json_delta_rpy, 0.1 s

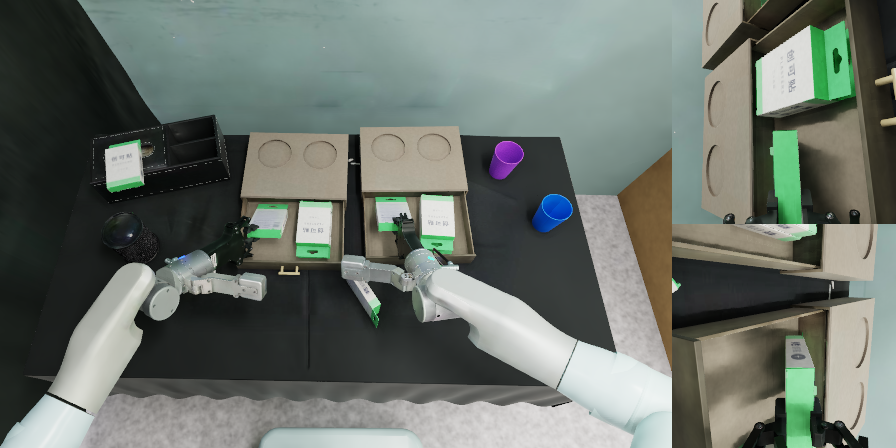R 560 -89 73, 79 21 -57, 58 2 82, 17. L 530 217 74, 70 -48 -52, -61 -1 -80, 17. Camera 150 4 916, 44 4 -90, 5 -100 -2

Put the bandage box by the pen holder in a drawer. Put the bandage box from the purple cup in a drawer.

{"right": {"position": {"x": -2.0, "y": 0.2, "z": 1.1}, "grip": 0.50}, "left": {"position": {"x": -1.2, "y": -0.1, "z": 0.6}, "rotation": {"roll": 0.0, "pitch": 0.2, "yaw": -0.1}, "grip": 0.51}}
